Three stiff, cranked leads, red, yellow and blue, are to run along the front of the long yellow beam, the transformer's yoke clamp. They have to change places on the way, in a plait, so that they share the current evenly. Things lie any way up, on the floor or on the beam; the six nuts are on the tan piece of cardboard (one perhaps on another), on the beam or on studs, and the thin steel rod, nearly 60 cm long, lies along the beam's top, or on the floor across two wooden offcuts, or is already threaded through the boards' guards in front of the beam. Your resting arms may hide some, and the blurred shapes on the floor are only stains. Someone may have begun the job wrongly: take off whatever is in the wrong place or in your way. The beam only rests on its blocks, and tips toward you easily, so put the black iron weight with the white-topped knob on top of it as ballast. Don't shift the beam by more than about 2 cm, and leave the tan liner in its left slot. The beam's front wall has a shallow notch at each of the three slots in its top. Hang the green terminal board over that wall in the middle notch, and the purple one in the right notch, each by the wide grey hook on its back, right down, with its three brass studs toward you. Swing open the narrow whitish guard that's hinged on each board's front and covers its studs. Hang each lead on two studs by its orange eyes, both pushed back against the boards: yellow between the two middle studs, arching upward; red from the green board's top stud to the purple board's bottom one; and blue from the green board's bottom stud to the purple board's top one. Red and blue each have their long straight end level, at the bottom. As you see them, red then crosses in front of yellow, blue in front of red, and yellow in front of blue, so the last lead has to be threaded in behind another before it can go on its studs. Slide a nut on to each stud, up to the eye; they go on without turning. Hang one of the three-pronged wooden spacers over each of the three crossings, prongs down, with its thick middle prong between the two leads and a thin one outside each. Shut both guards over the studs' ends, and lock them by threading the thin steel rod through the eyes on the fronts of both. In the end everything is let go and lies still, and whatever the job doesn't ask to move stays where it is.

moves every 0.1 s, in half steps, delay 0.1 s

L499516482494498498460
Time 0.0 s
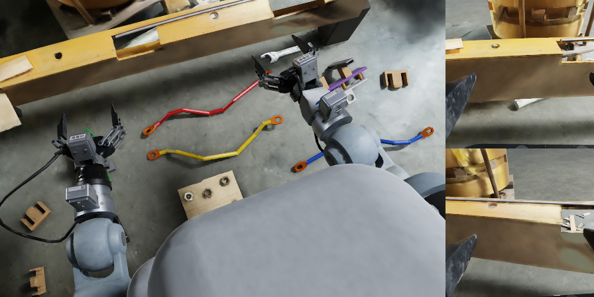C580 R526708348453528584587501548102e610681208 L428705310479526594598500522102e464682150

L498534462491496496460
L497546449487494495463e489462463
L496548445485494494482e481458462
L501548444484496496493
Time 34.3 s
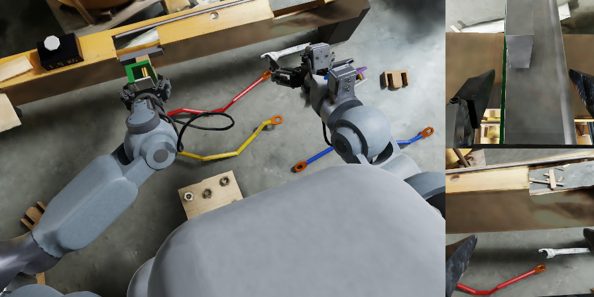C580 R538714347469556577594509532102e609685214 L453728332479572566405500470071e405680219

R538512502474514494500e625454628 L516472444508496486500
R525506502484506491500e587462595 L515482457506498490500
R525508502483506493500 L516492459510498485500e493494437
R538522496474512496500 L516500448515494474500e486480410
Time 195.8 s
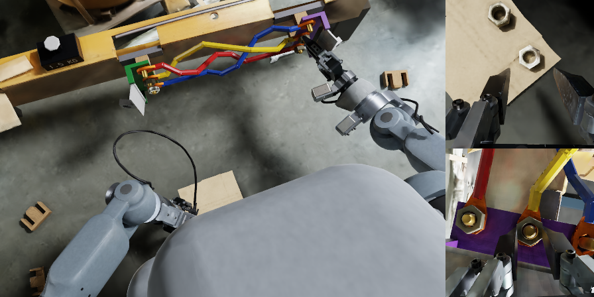C580 R550730361437509577476403491025e637667243 L480789249536592487467500406042e411682188

R500500506
R500500506
R500500506
R500500506
R500500506
R500500506
R500500506
R500500506
R500500506
R500500506
R500500506
R500500506500502500514 L507514499498502499500
R500500506500502500509 L514530497
R500500506500502500508 L516538493
L514540493
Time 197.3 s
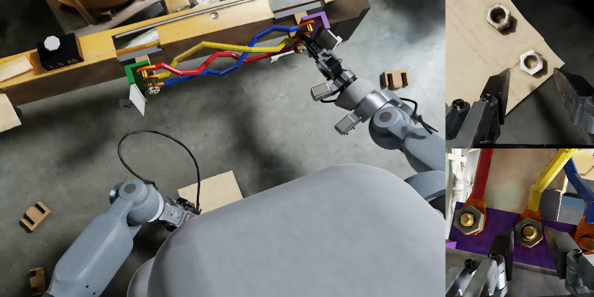C580 R549730361437508578476403491033e637668243 L481792249536592486466500406042e413684189

R512498486500500500500 L511534494
R520498471502498501500 L509526493
R522498468 L504518495
R514502482 L501510496
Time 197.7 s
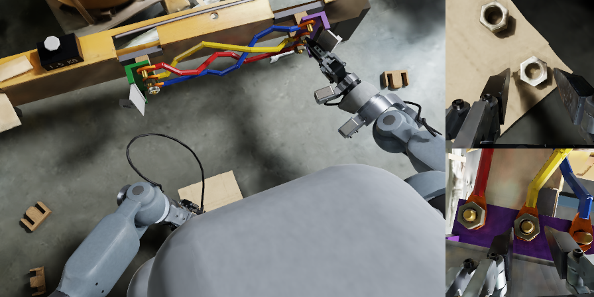C580 R552729359437507577477403490033e638666242 L484799248536592486466499406042e416687190

R510498485
R510496485
R511498483
R510498487
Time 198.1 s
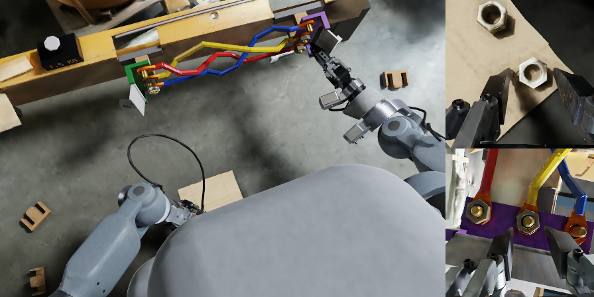C580 R554729356437508577476403490033e639663241 L484800247536592486466499406042e416687190

R510496487
R510496487
R510498487
R506498491
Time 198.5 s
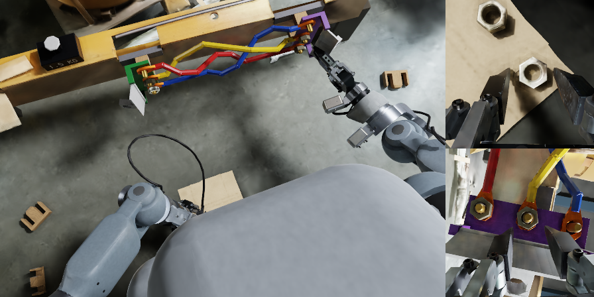C580 R556729353437508577476403490033e640661240 L484800247536592486466499406042e416687190

R501498496
hold
hold
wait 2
L500500500500500500460
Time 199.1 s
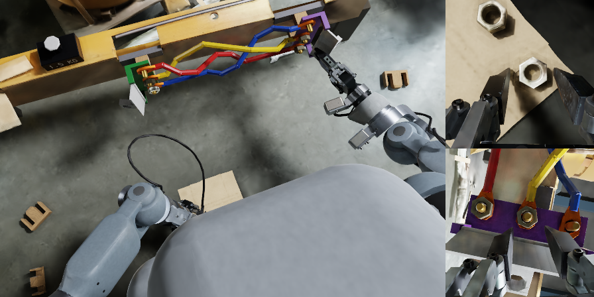C580 R557729352437508577476403490033e641661239 L484800247536592486466499406042e416687190

L500500500500500500460
L499500497500500500469
L500500500500500500476
L500500500500500500476
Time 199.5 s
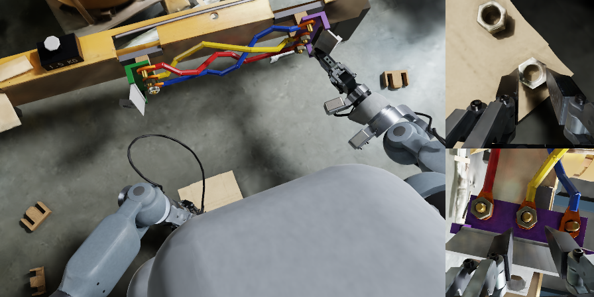C580 R557729352437508577477403490033e641660239 L484800247536592486466500406025e416687190

L500500500500500500476
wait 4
R490512483494496493509 L500470500
R477522465488492487509 L500440500
R480516468491492490507 L503448508
R479518468490492492500 L501452529513496499490
R475528460486490486500 L492446540522494500490
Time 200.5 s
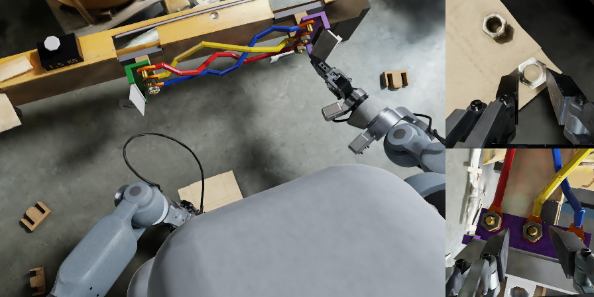C580 R554732348435516574471405495042e643656240 L483792247536592487466500406025e413684188

R475524460487490488500 L491448539520494497490
R473522459487490488500 L493450545525494497490
R471530454486490486500 L488450551529490499490
R473522459489492489500 L491456544524492499490
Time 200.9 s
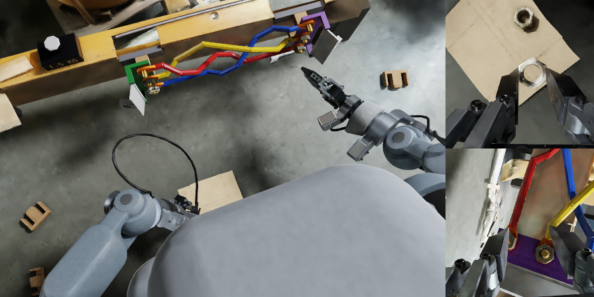C580 R550736342433527569463407500042e645652242 L481784254536593501469513406025e409679183

R473522459487492488500 L491454544524492499490
R473528455484490485500 L487448553530490499490
R474520462489490489500 L489456543526492500490
R475522460489490489500 L490456541524494499490
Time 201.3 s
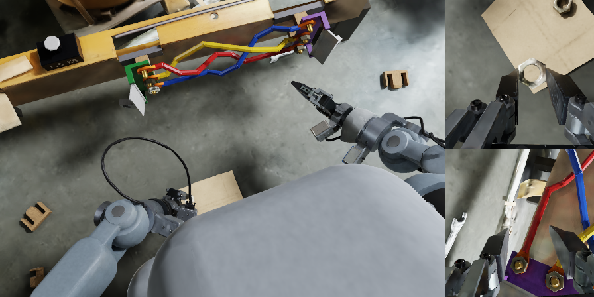C580 R545741334432540561454412506042e647648245 L478775264536591523476532408025e405672177

R473530455484490485500 L486448550529492499490
R473520461487490488500 L487456544524492499490
R471518460489490489500 L490456541524492499490
R472526456486490486500 L485450552530490499490
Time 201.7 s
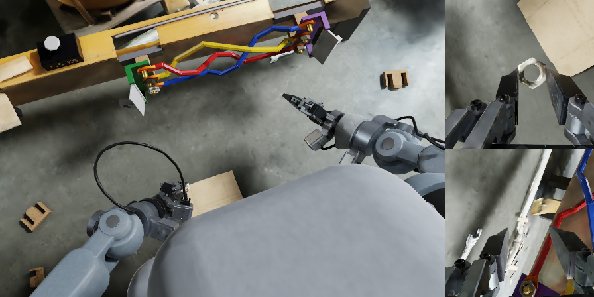C580 R541746326433551554445417511042e647647248 L476766272535585540481548414025e403667174

R474520462489492489500 L487456542524492499490
R474518464489490489500 L488456540524492499490
R472526456486490486500 L485448552530492499490
R474518464489490489500 L487456542524494499490
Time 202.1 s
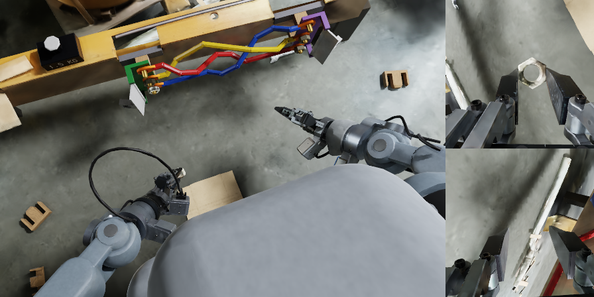C580 R537750320435560546438422514042e647648250 L473759280532577555485561422025e403663171

R472518463489490491500 L486458540524492499490
R472526456486490486500 L482448551529490499490
R474520464489492489500 L486458540524492499490
R472516463489492489500 L485456543524492499490e514508486
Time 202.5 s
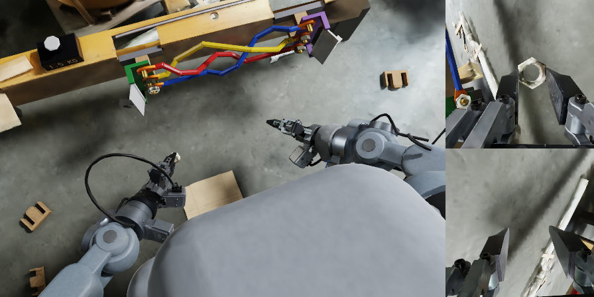C580 R532756312439571535430431516042e645652251 L470749290529564571490576436025e403662168

R472524456486490486500 L484452550529490499490
R472518463489490491500 L485458543524492499490
R473518465489490491500 L484462541524492499490
R473526459486490486500 L480452550530490499490
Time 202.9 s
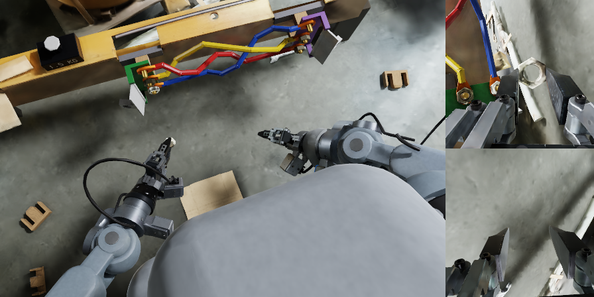C580 R528760304443578525423439517042e643658252 L468741298526550583494586450025e406664166

R471518465489492489500 L484460541523490501490
R471518465491492490500 L482460540523490501490
R473524459488490487500 L482448551529490499490
R474520464489492489500 L480460544524492499490
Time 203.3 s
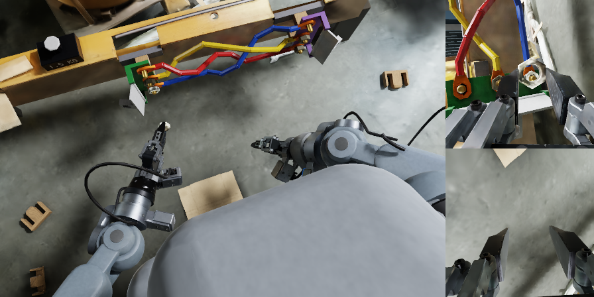C580 R523764297450585516417448517042e638666252 L465732307520534592497594466025e410668166

R475520466489492489500 L480458544526492500490
R474526457486490486500 L478450549530490499490
R474522464487492490500 L481458542524490499490
R475522466487492488500 L480460544523490501490
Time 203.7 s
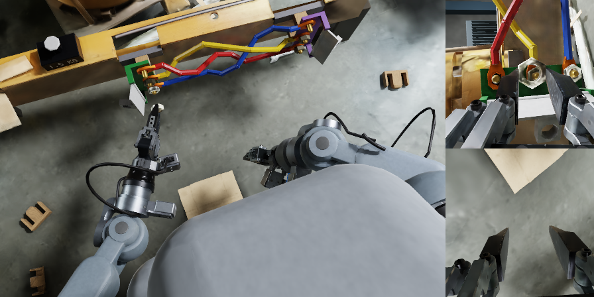C580 R519769289457590505412456517042e631675253 L462723315515516598499599484025e415675167

R477528461486490486500 L480450550530490501490
R474520464489490489500 L480456544524492499490
R474524462488490487500 L487480523511496500490
R470530451485488483500 L493492508
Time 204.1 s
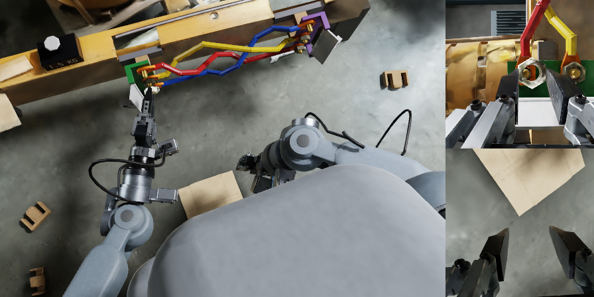C580 R515773282465594495407466515042e622683255 L459716323510501600500600499025e420681170

R462534444481486484500 L497494503
R466536445481486482500 L499494504
R467536448484486481500 L499494504
R466534445481486482500 L499494504
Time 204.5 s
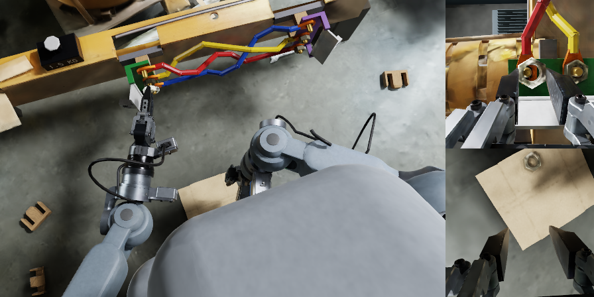C580 R508779272478596481403480510042e609693258 L459716323510500600500600500025e420681170

R468532451483488483500e429528543 L499494502
R476530462487490484500e441516550 L499496502
R484524470491490485500
R491516484495494491500
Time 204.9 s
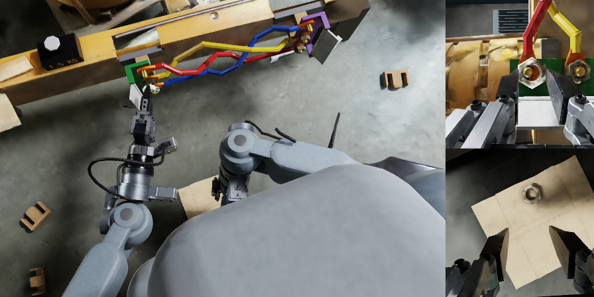C580 R502785262490595469400491504042e596698264 L459716323509500600499600500025e420681171

R491512484496494494500e479500535
R494512483494494493500e480496544
R493512486496494494500
R494512489498496495500
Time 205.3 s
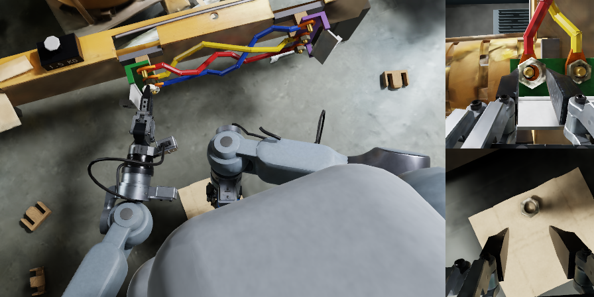C580 R500787259495594465400496501042e590699270 L459716323509500600499600500025e420681171

R494510487496496494500e481494536
R494508487496496494500e481490546
R497510497500494496500
R497510490497496497500
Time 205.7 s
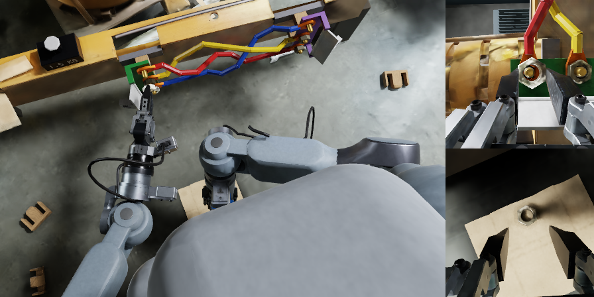C580 R499788257499593463400499500042e586698275 L459715323509500600500600500025e420681171

R497506492e487494523
Re493494523
R505502504
R503502499
